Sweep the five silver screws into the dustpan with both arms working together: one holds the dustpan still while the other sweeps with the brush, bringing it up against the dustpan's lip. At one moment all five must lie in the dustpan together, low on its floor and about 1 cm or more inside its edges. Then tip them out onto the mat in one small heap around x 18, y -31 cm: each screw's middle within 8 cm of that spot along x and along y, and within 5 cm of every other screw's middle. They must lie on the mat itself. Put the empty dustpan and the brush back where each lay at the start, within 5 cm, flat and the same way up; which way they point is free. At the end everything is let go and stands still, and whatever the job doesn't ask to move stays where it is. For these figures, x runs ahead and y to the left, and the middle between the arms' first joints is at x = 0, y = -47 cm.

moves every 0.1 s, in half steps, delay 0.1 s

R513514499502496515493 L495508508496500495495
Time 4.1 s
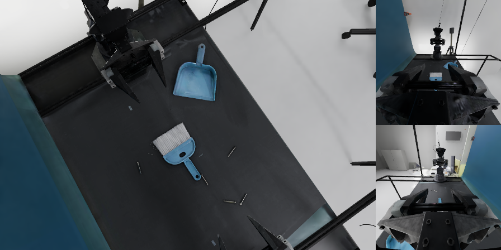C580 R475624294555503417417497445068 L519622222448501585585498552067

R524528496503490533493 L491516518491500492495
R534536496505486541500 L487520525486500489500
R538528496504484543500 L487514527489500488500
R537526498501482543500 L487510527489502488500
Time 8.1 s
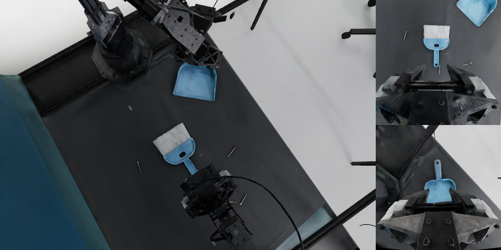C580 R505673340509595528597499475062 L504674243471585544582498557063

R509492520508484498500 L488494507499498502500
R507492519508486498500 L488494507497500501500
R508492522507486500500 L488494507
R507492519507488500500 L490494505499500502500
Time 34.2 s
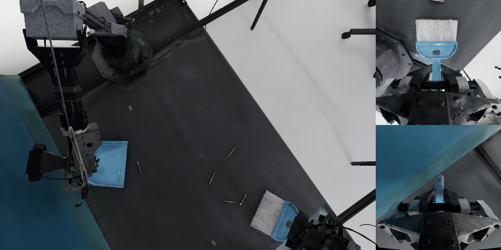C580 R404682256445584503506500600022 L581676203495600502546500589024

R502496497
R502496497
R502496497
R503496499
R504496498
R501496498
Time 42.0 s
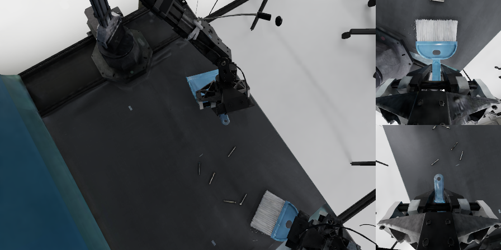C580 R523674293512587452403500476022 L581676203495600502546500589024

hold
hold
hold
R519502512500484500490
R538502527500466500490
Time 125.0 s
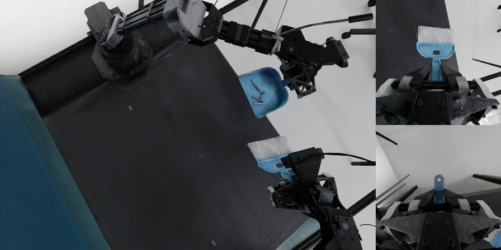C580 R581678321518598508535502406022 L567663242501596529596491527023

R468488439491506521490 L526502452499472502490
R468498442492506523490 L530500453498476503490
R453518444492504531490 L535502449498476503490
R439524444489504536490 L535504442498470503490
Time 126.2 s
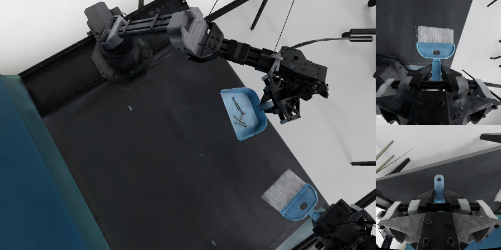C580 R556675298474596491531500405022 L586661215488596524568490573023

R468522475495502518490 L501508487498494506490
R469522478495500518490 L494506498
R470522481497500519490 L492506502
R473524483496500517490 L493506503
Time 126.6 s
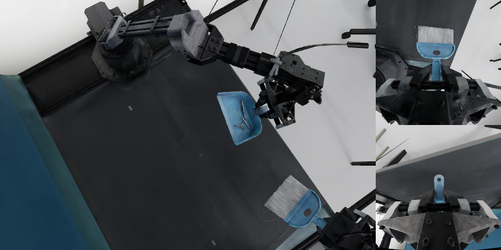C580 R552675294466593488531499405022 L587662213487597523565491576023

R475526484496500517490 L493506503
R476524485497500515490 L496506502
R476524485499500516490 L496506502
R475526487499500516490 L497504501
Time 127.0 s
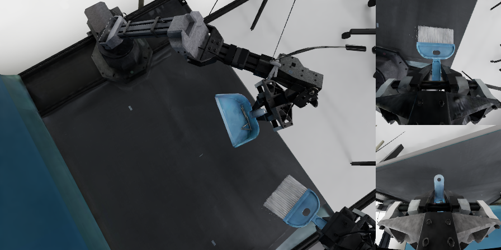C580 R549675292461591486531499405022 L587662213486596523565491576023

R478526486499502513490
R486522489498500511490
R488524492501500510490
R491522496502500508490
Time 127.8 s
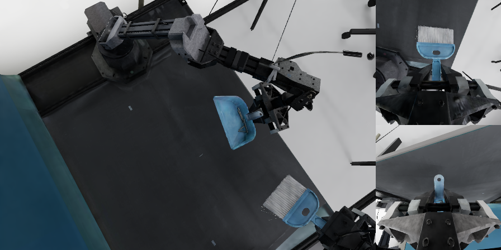C580 R546677290456588485531500405022 L587662213485596523565492576023

R498508496
hold
hold
hold
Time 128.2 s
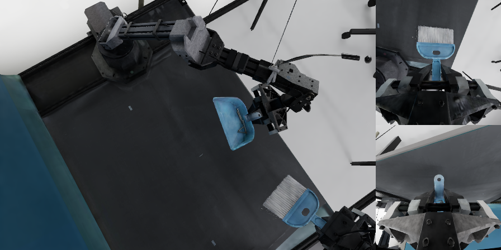C580 R546678290454588485531500405022 L587662213485596523565492576023

R482500476498500506490
R462502452496500514490
R450504437494502517490
R448504429497504512490
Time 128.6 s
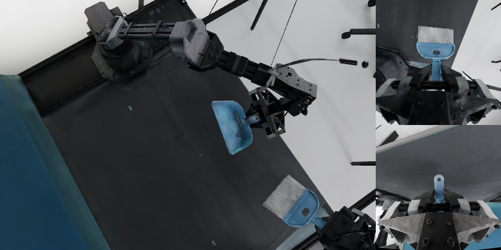C580 R542678285450585483532500405022 L587662213485596523565492576023

R454502428498502506490
R457500427
R472502451
R472502451500504496490
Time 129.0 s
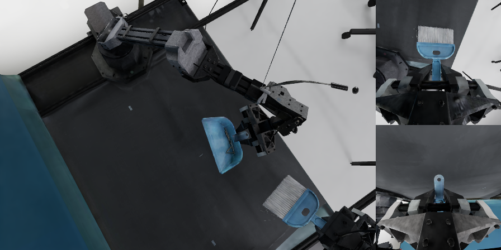C580 R534678273447583484531501405022 L587662213485596523565492576023

R471504446502506489490
R468502442503508488490
R470498443506516480490
R481498452507522471490
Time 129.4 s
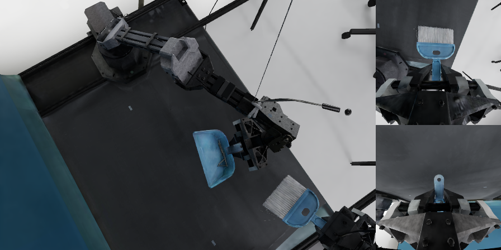C580 R529680263451586487527501404022 L587662213485596523565492576023

R494496458505526463490
R499492457504528460490
R503486454503528459490
R504482450500528460490
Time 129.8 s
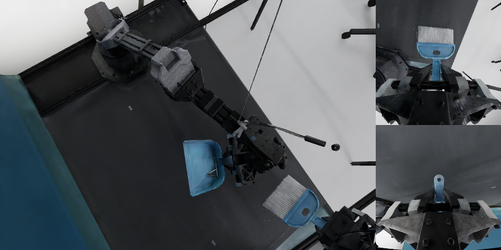C580 R526682255466594499512503401022 L587662213485596523565492576023

R506480447496528457490
R508480443495528456490
R509478442494528458490
R507482441495528459490
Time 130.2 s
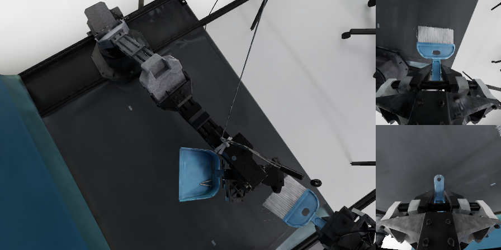C580 R526683245489599502495501400022 L587662213485596523565492576023

R507484438493528460490
R510482433491528459490
R508486429491528459490
R508486429490528460490
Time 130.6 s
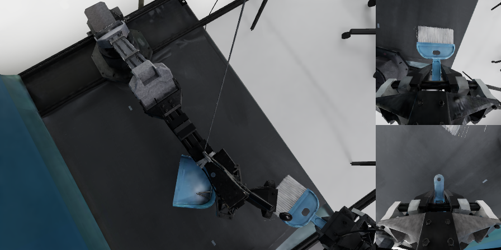C580 R526682233512599498479501402022 L587662213485596523565492576023

R508492424488530459490
R509496423487530461490
R506500421487528461490
R498502418486526463490
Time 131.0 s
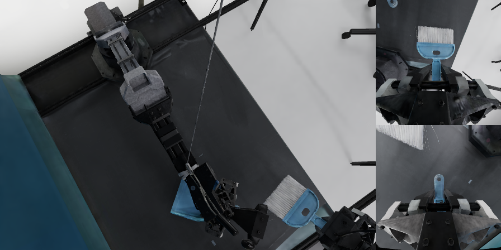C580 R525681220532594487464500407022 L587662213485596523565492576023

R501494443491518473490
R491484447488512474490
R486480448488506474490
R485478450487504472490
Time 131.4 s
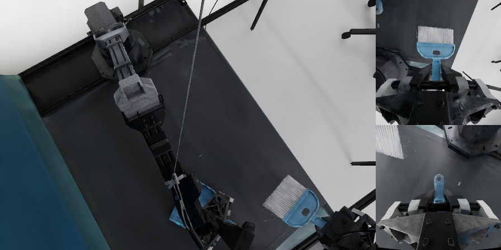C580 R523682209545586477455500411022 L587662213485596523565492576023

R483484460492506478490
R483484468493506481490
R489488476494502484490
R493488481495500485490
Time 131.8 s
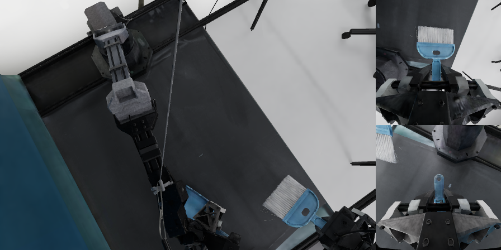C580 R519679201554579471453500412022 L587662213485596523565492576023

R497490486497500486490
R497490486498502489490
R495488485496502488490
R497488486496502488490
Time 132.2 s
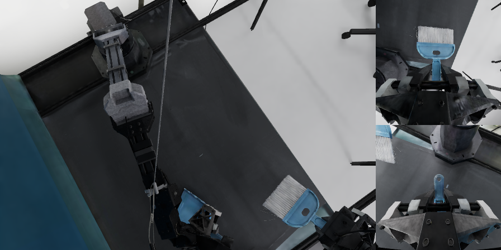C580 R517679199558576470454501411022 L587662213485596523565492576023

R497484486496502488490
R496490488497502491490
R500492493500502493490
R504496498
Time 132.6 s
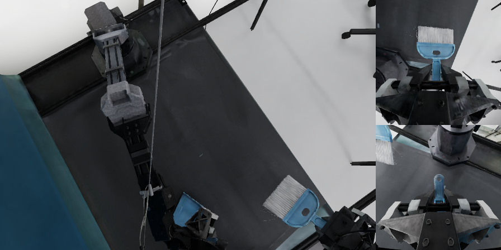C580 R515678197561573468454500411022 L587662213485596523565492576023

R507494500
R508488498
R508486498499502494490
R509484497499502494490
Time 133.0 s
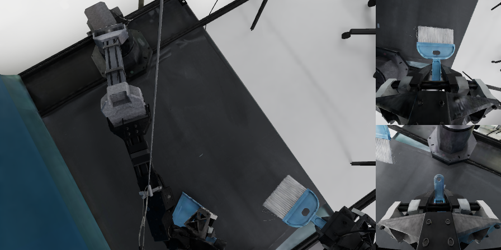C580 R515679197561573469454501411022 L587662213485596523565492576023

R508488498
R506492499
R504496500
hold
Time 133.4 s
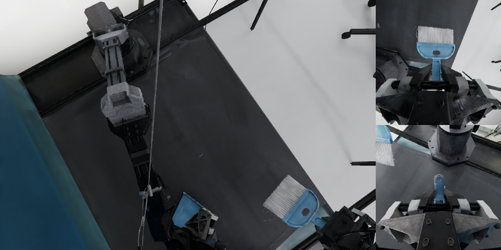C580 R515677196562572468453501412022 L587662213485596523565492576023

hold
hold
hold
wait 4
R488484485491500487490
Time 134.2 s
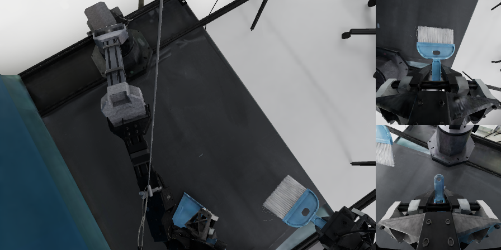C580 R515677196562572468453502412022 L587662213485596523565492576023

R473474468486500474490
R459464476482502465490
R449452486480504464490
R453450499483506463490
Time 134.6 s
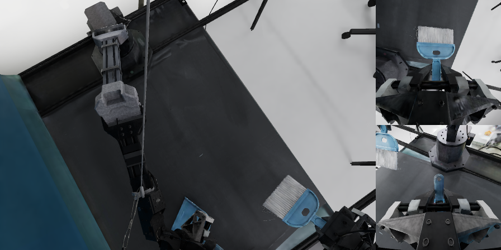C580 R514674194573558464455501410022 L587662213485596523565492576023

R463454510484504461490
R473454516484502461490
R479458518484502461490
R476462518484502461490
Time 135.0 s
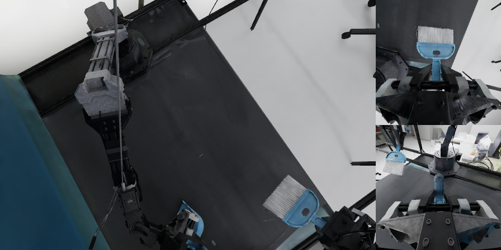C580 R507667194583537457454500411022 L587662213485596523565492576023

R477462521484500461490
R470466521485500460490
R465470521484500461490
R462472523483500460490
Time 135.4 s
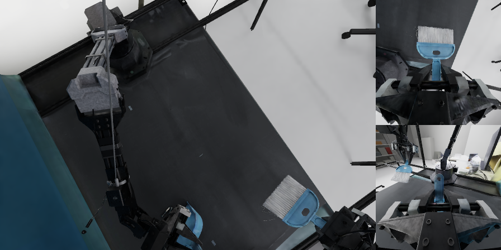C580 R503661196588512454454500411022 L587662213485596523565492576023

R459474526483500460490
R480474516490500472490
R502476504496500483490
R522482495504498500490
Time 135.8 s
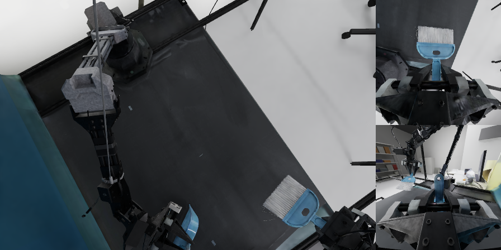C580 R498655198588491453453501412022 L587662213485596523565492576023

R536478492506498509490
R546472491507496514490
R549464494505496518490
R535464527504488517490
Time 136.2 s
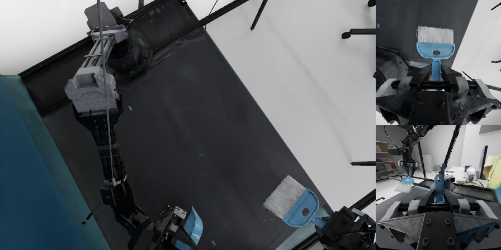C580 R502653195588498452452504412022 L587662213485596523565492576023

R521464563502478515490
R512472586505472515490
R506488565505480510490
R505498567505480510490
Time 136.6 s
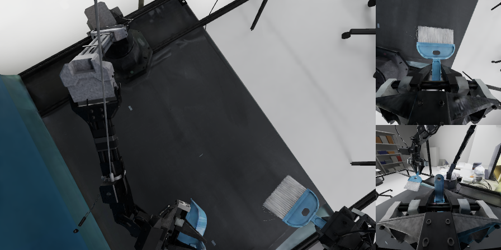C580 R506647203592507462462501408022 L587662213485596523565492576023

R504508579506476513490
R503508588506474513490
R502508568505480510490
R499508557506484509490
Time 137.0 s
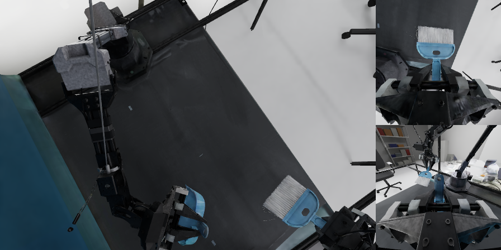C580 R507647215595514474474500404022 L587662213485596523565492576023

R500512552506486509490
R500512552505486508490
R501514546504488505490
R500512540504490505490
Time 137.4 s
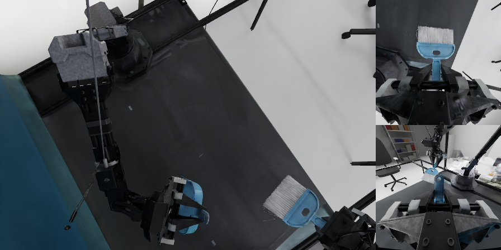C580 R507647222596519481481501402022 L587662213485596523565492576023

R501512536504490505490
R499510531502492504490
R501512529503492502490
R502512530503492502490
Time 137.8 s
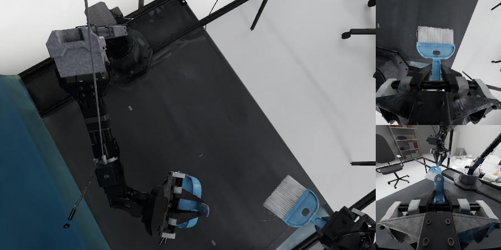C580 R507648226596522485484501401022 L587662213485596523565492576023

R501512532502492504490
R503510525503492502490
R501508520502494501490
R502508515
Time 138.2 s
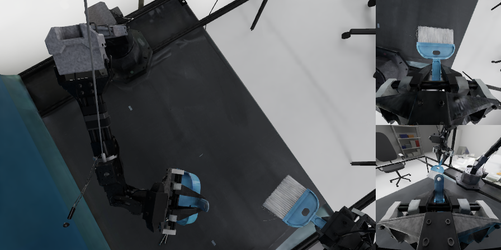C580 R507648228596523487487501401022 L587662213485596523565492576023

R503508514
R503508514
R503510514
R502508511
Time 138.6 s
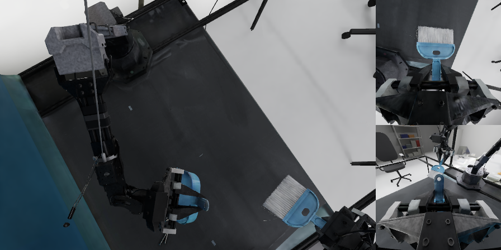C580 R507649229596524488487501401022 L587662213485596523565492576023

R502504508
R503502507
R503500502
hold
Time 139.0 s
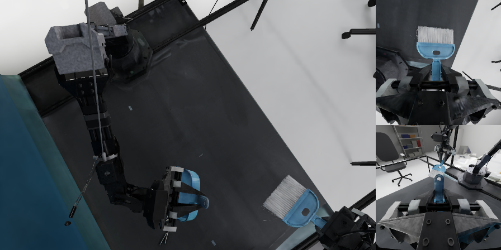C580 R507649230597524489488502401022 L587662213485596523565492576023

hold
hold
R502506530501490506490
R503512559502482511490
R504516579502476515490
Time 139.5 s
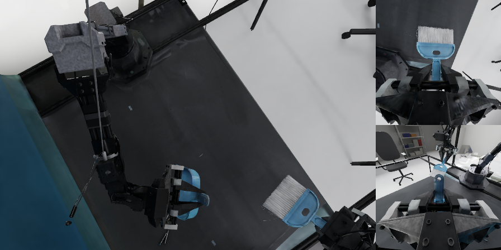C580 R507650233596525492491502400022 L587662213485596523565492576023

R504512557500482512490
R504514560500482512490
R501520569500480514490
R502524582499476516490
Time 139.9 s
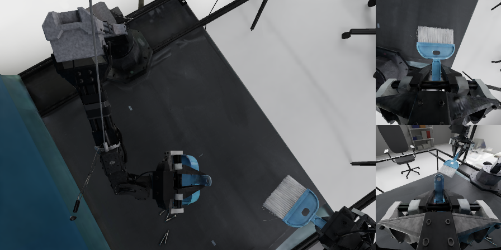C580 R508652245594533504504502400022 L587662213485596523565492576023

R503518559500482512490
R503518559501482510490
R502522568501480513490
R501526579499476516490
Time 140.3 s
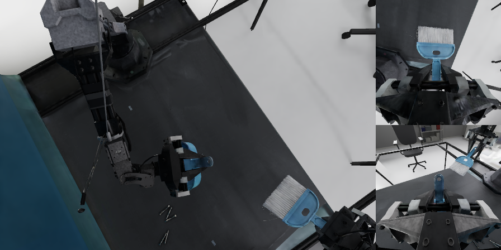C580 R509654256591540515516501401022 L587662213485596523565492576023

R504520560500482512490
R502522560500482512490
R501526569499480513490
R501530579497476515490
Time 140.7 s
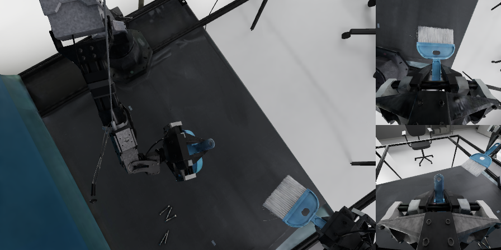C580 R510657268585547525528501404022 L587662213485596523565492576023

R503524559500482512490
R502526560500482512490
R499530568499482513490
R501532579496478517490
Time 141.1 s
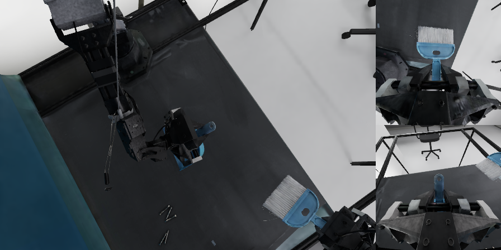C580 R510659280578553534539501408022 L587662213485596523565492576023

R502528560497482512490
R502530560497482512490
R498534565497482512490
R502536578496478514490
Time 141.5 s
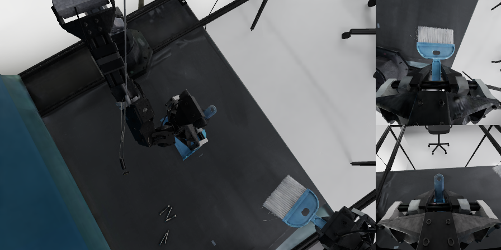C580 R511662291569560540550500413022 L587662213485596523565492576023

R501530558497482512490
R500530559497482512490
R498536565496482514490
R501540579493478515490
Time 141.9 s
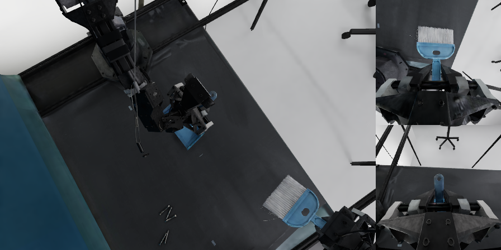C580 R511666303560566545560500420022 L587662213485596523565492576023

R501532562497482512490
R500532559495482511490
R497536564495482511490
R500540578493478515490
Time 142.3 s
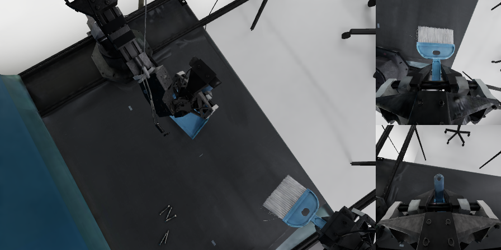C580 R512669314551571548569500428022 L587662213485596523565492576023

R497534560495482511490
R498534558495484511490
R497538564494482513490
R498542577493478515490
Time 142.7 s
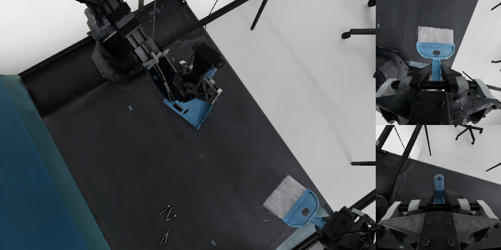C580 R513673326542576550577499437022 L587662213485596523565492576023

R497536560494484513490
R497536557494486513490
R495540563492484512490
R496546576491480513490
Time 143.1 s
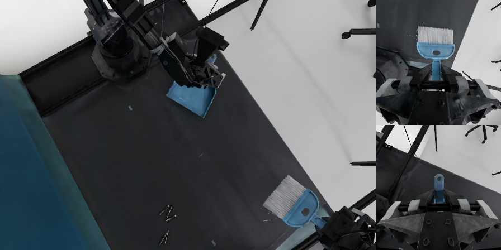C580 R514676337533581549584499446022 L587662213485596523565492576023

R495538556492484512490
R495542549494486510490
R494546543494488510490
R494550546495488511490
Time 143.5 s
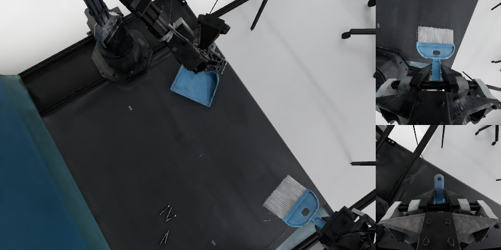C580 R514681347525584547590498456022 L587662213485596523565492576023

R491544537497492512490
R489546524498496511490
R489546514499498509490
R490546512499498509490
